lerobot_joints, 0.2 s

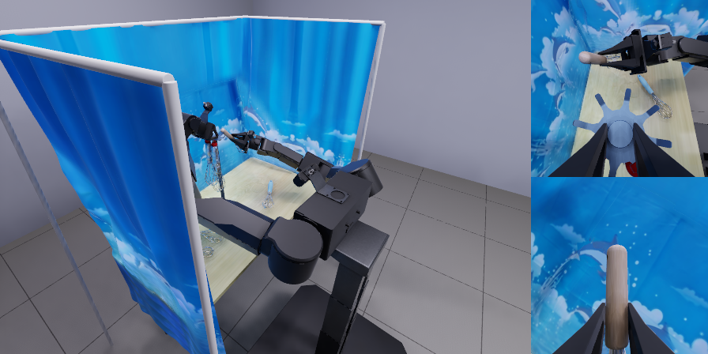R joints -51 35 32 -78 -19 14 -2, 760 -209 317, 82 52 25, 32 -77 56, 21. L joints 98 -12 -73 46 101 -44 -65, 697 -49 405, 13 -77 -63, -99 -16 -1, 25. Torso joints 120. Base. Camera -109 569 871, 53 -63 -56, -76 -65 0
{"right_j1.pos": -51.4, "right_j2.pos": 34.9, "right_j3.pos": 32.3, "right_j4.pos": -78.2, "right_j5.pos": -19.0, "right_j6.pos": 13.7, "right_j7.pos": -1.6, "right_grip.pos": 21, "left_j1.pos": 98.2, "left_j2.pos": -11.5, "left_j3.pos": -73.3, "left_j4.pos": 46.1, "left_j5.pos": 100.7, "left_j6.pos": -43.6, "left_j7.pos": -64.5, "left_grip.pos": 25, "t1.pos": 120.0, "forward.pos": 0.0, "left.pos": 0.0, "turn_left.pos": 0.0}

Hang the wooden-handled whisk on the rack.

{"right_j1.pos": -53.3, "right_j2.pos": 34.1, "right_j3.pos": 33.4, "right_j4.pos": -75.8, "right_j5.pos": -17.3, "right_j6.pos": 16.0, "right_j7.pos": -8.5, "right_grip.pos": 0, "left_j1.pos": 98.2, "left_j2.pos": -10.5, "left_j3.pos": -73.1, "left_j4.pos": 42.0, "left_j5.pos": 102.0, "left_j6.pos": -47.2, "left_j7.pos": -66.1, "left_grip.pos": 20, "t1.pos": 120.0, "forward.pos": 0.0, "left.pos": 0.0, "turn_left.pos": 0.0}
